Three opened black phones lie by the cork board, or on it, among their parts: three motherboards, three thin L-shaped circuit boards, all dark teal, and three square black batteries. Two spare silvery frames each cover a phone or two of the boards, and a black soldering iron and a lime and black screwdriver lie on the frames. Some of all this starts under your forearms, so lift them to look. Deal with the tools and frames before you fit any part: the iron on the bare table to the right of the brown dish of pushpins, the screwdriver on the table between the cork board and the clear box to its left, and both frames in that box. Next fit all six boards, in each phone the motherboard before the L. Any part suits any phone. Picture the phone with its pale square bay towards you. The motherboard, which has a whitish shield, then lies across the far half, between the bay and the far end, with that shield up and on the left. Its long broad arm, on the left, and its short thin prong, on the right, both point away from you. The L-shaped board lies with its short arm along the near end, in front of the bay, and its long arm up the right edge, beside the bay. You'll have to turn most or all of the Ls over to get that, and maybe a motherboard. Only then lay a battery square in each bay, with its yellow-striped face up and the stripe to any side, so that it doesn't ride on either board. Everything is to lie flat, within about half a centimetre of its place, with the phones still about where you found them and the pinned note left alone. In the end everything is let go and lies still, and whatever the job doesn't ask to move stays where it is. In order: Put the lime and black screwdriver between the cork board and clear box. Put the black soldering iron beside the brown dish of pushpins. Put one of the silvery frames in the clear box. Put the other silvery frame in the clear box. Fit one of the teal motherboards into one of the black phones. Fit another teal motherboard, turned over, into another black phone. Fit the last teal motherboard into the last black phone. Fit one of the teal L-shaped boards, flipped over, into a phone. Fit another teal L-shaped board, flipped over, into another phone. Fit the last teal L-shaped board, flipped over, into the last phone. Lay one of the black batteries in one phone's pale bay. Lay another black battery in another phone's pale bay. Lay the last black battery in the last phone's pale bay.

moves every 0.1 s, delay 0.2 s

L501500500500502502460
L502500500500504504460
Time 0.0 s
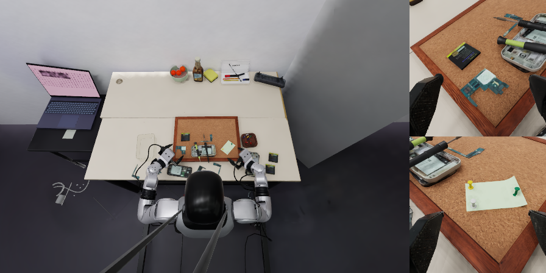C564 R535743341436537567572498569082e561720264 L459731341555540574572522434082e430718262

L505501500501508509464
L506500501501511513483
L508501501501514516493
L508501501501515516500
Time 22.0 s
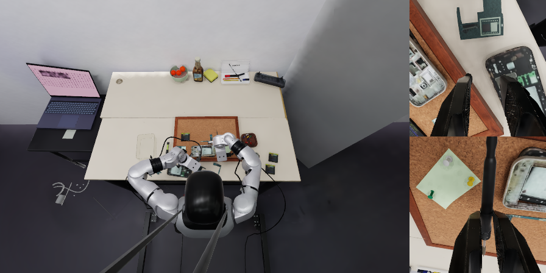C564 R520737349510596525402514487011e546686308 L478738323526596499451513414026e429684297

R543502500500502491490 L512495516496485494500
R544503501500502491490 L511496517496485494500
R543505501500502491490 L512497516495485494500
R544506501500502490490 L512497516495485494500
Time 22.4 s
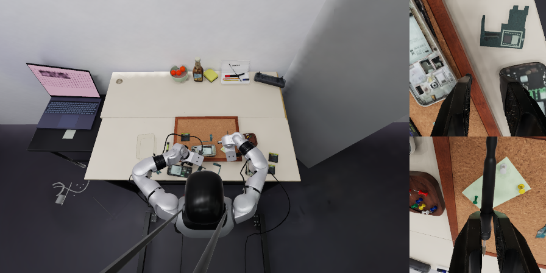C564 R534736349520595526403523491011e552684306 L482738327532595499467510406026e432686300

R545508501500502490490 L511498516495485494500
R546509501500503490490 L511498516496485494500
R547509501500503490490 L511499515496486494500
R547510501500503490490 L511499514495486494500
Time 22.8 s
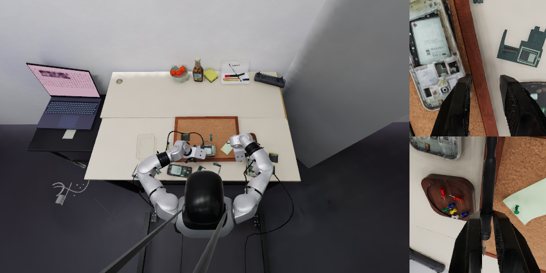C564 R548737350529592526405532493011e556684304 L486738332538592499483506402026e436688302

R548510501500503489490 L511499513495487495500
R548510501499503489490 L510499513495487495500
R549510501499503489490 L507499511497489496500
R551511500499503489490 L505498509498492496500
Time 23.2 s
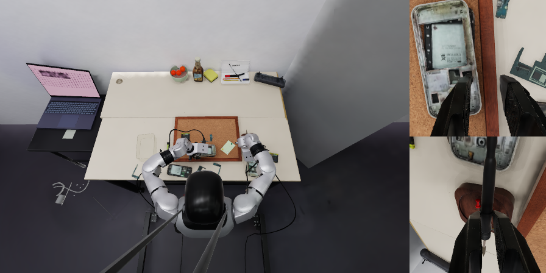C564 R563740351539588525409541496011e559684302 L491739336543590500500500400026e440691304

R547510500500503490490 L504498506498494497500
R542514499500503490490 L504498504499496498500
R537518499500503491490 L502498502
R526514498499502493490 L501498502
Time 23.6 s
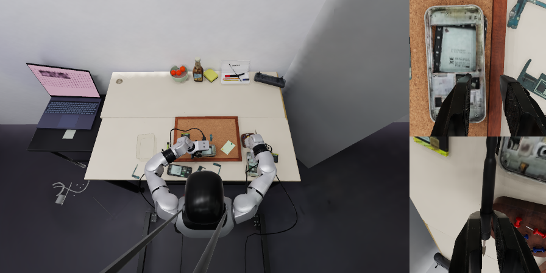C564 R575743351546585525412548499011e558685302 L492740338545589501506498400026e442692305

R517512498499501495490 L501497501
R512513497499501496490 L501497501
R509512497499500497490 L502497501
R509508497499500497490 L501497501
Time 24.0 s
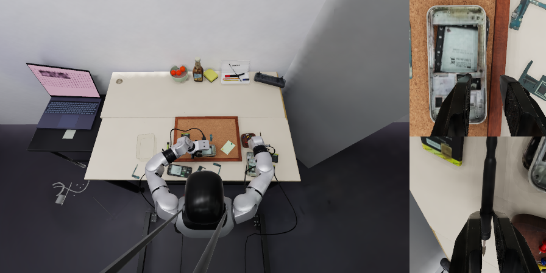C564 R579747352549584524414551500011e557687303 L492740338545589502507498400026e442692305

R509504496499500497490 L501498501
R509503495498501496490 L501498501
R508503496498501496516
R508502496498501496516
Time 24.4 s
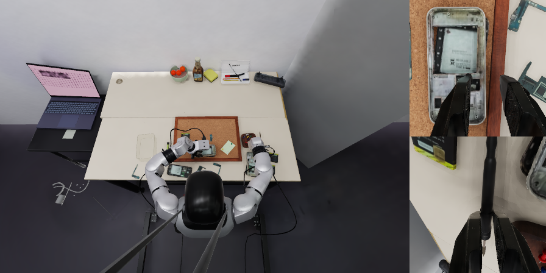C564 R580749352549584525414550500011e557688303 L492739338546589502507498400026e442692305

R508502496498500497513
R506501496
R504502497
R503501498
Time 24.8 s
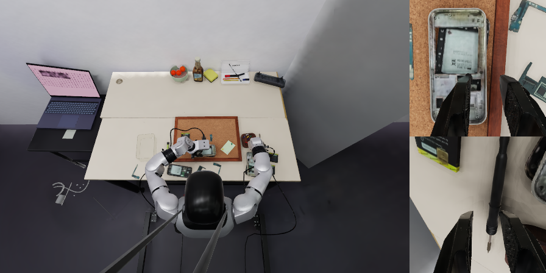C564 R581749351551583524415552500025e556689303 L492739338546589502507498400026e442692305

hold
R500495499
R500490500
R498491501
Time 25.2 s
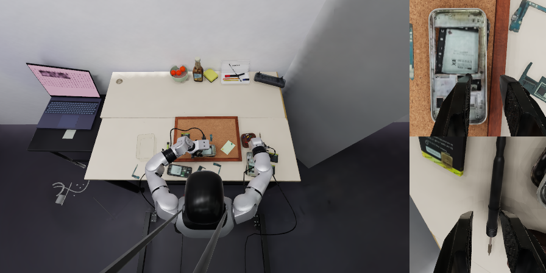C564 R582749351552582523415553500025e557689303 L492739338546589502507498400026e442692305

R496490502
R497490502
R497488502
R497489503
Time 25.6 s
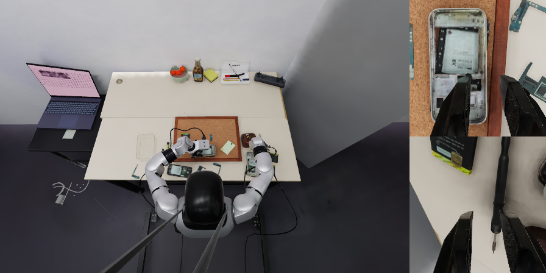C564 R583746350553582523416554499025e558687303 L492739338546589502507498400026e442692305

R497489503
R497489502
R498492502
R497495502
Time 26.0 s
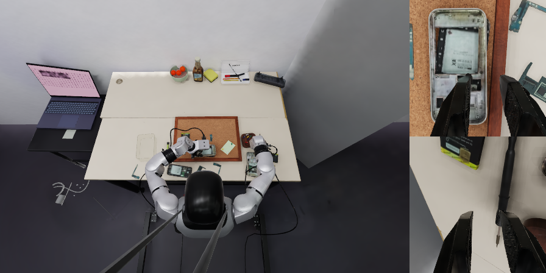C564 R583743350553582523416554499025e558685302 L492739338546589502507498400026e442692305

R497497503
R496497503
R496497503
R496497503
R497498502
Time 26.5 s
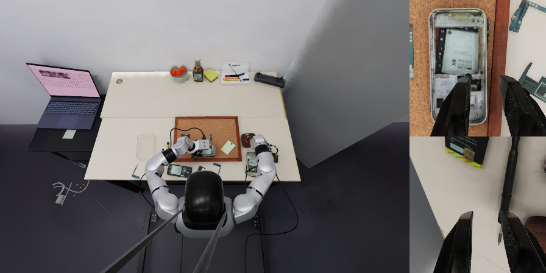C564 R583742350553582522416554499025e559685302 L492739338546589502507498400026e442692305

hold
hold
hold
hold
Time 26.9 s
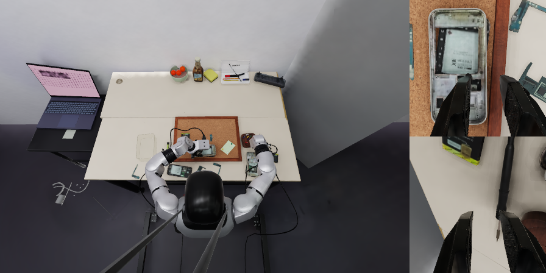C564 R582742351552582523415553499025e559684302 L492739338546589502507498400026e442692305

L502503500
L505506500
L508512500
L509517500
L506518500
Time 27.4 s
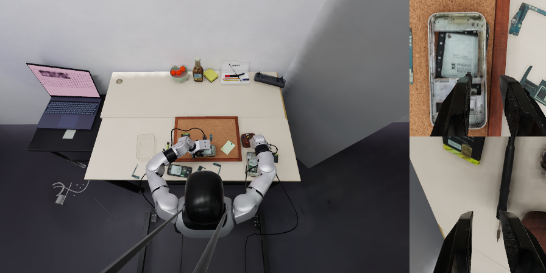C564 R582742351552582523415553499025e559684302 L495741338547588502507498400026e444693306

L502516501
L498512501
L498510500
L498507500500500501473
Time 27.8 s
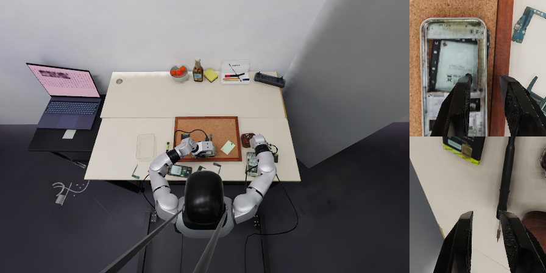C564 R582742351552582523415553499025e559684302 L497744338547588502508498400026e446695306

L498505499500500501473
L498504499500500501486
L498504499
L498504498
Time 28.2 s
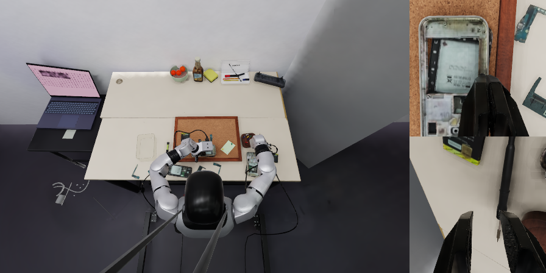C564 R582742351552582523415553499025e559684302 L497745339547588502508498400000e446695306

L498503499
L498498499
L498493499
L498484499
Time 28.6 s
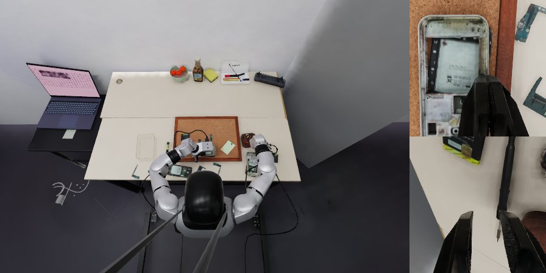C564 R582742351552582523415553499025e559684302 L496745339546589502507499400000e446695306

L500475500
L502479500
L503488499
L502494499
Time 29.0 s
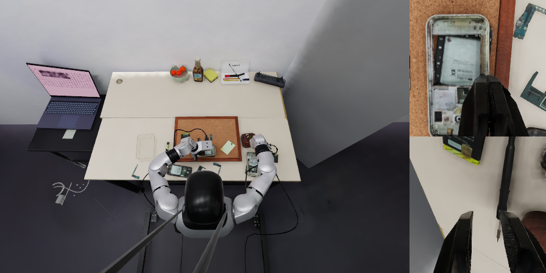C564 R582742351552582523415553499025e559684302 L495740339545589503508499400000e445693306

L502495500
L502496500
L501498501
hold
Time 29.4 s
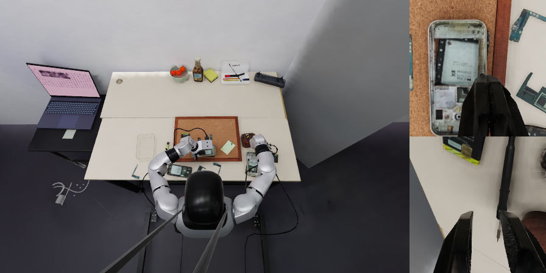C564 R582742351552582523415553499025e559684302 L496739339545589502508499400000e445692306

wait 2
L500500500500500500526
L500500500500500500526
L500500500500500500518
hold
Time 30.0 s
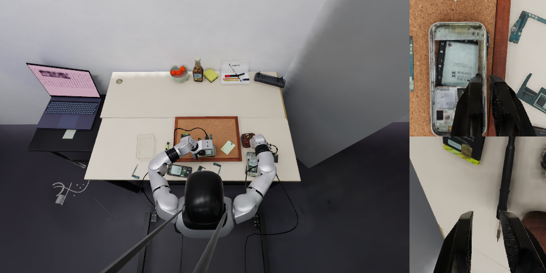C564 R582742351552582523415553499025e559684302 L496739338546589502508499400023e445692306

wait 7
L500503500
L500507500
L499514499
L499520498
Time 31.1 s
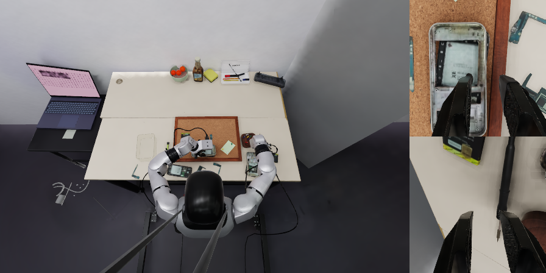C564 R582742351552582523415553499025e559684302 L496739339546589502507499400025e445693306

L499519499
L499516500
L499512500
L499510499
